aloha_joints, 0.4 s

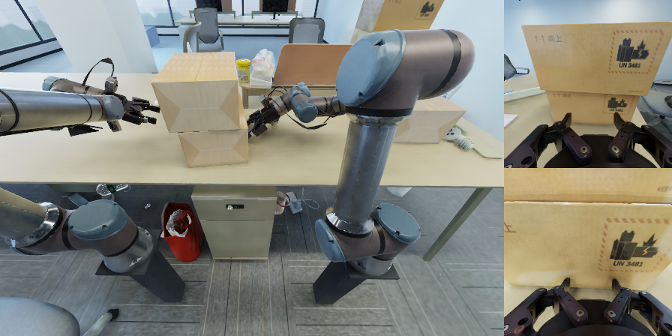R joints 100 -73 109 -127 -34 92, 475 25 28, -13 81 -57, 99 16 0, 87. L joints 97 -102 128 -125 -156 -99, 389 355 150, 18 -89 -41, -98 -20 1, 88. Camera -278 -18 514, 72 1 -69, 1 -100 0
[1.694, -1.787, 2.236, -2.176, -2.719, -1.734, 1.00, 1.742, -1.273, 1.902, -2.219, -0.598, 1.610, 0.99]

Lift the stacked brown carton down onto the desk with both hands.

[1.728, -1.817, 2.269, -2.204, -2.718, -1.762, 1.00, 1.779, -1.241, 1.832, -2.167, -0.612, 1.594, 1.00]
